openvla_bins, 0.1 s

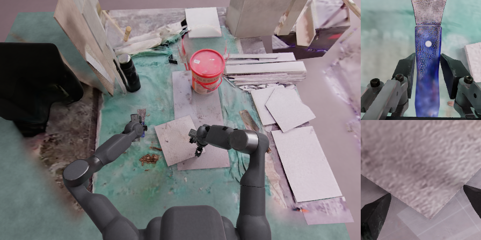R 133 198 1416, 0 42 91, 42 -82 38, 88. L -256 50 1414, -4 -3 100, 99 -11 3, 30. Camera 1383, -2 -43 -90

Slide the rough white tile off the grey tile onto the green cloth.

122 125 130 128 128 128 255 128 128 128 128 128 128 0
